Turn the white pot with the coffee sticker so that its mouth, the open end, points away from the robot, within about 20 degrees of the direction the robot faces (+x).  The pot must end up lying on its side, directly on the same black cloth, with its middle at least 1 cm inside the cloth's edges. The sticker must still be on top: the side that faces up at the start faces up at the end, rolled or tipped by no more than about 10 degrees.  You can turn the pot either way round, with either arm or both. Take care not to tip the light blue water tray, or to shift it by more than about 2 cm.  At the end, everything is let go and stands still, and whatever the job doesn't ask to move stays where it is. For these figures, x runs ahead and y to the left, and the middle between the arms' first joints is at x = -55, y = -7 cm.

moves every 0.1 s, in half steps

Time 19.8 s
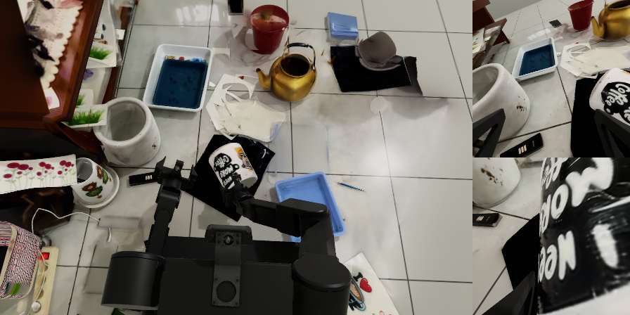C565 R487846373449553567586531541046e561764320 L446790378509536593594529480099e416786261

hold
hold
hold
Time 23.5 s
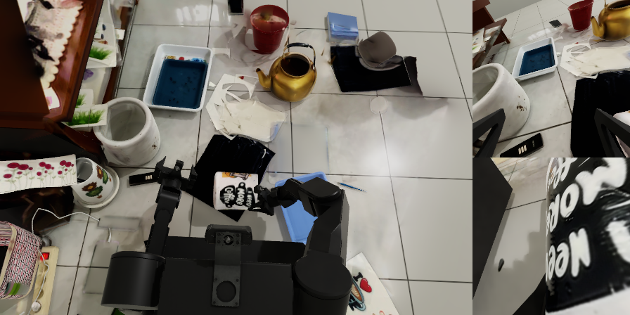C565 R511845349416553487505530595015e569750330 L446790378509536593594529480099e416786261

R489504485
R487502485
R489502487
R489502489
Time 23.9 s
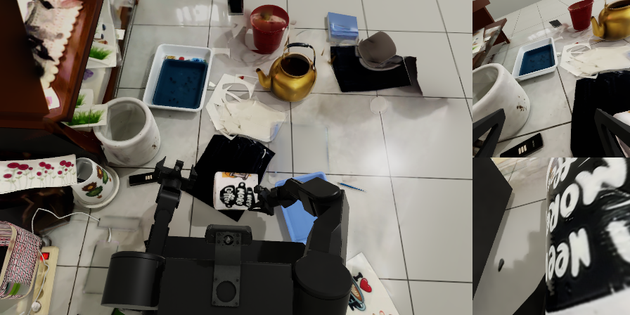C565 R511845349416554487505530595015e569750330 L446790378509536593594529480099e416786261

R489502489
R491502488
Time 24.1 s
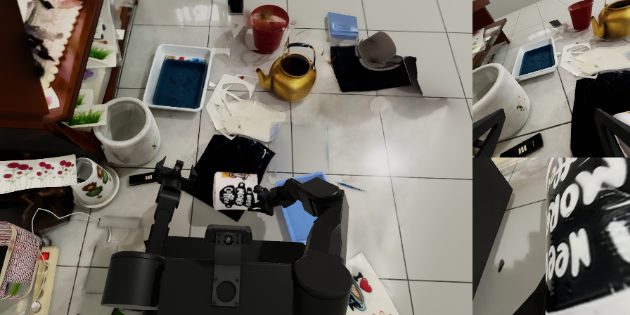C565 R511845349416553487504530595015e568750330 L446790378509536593594529480099e416786261

R493502490
R496502492
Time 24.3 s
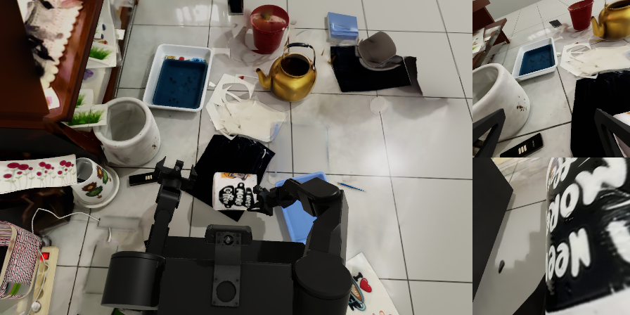C565 R510845348416553487504530595015e568751330 L446790378509536593594529480099e416786261

R498502492
R500502494
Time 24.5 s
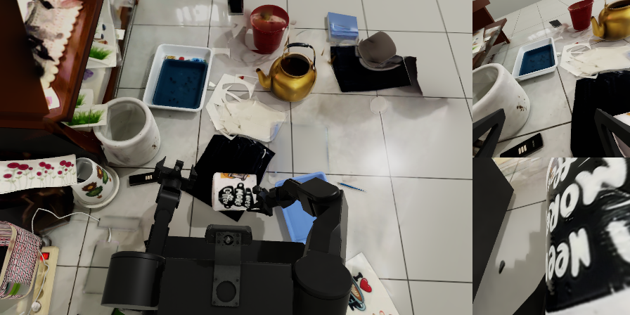C565 R510845348416553486504530595015e568751330 L446790378509536593594529480099e416786261

R502502496
R502502498
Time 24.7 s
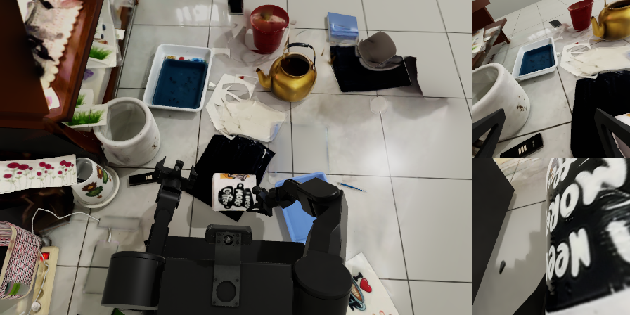C565 R509845348416553486503530595015e568751330 L446790378509536593594529480099e416786261

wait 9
R504502500500500498540
R504504500500500498540
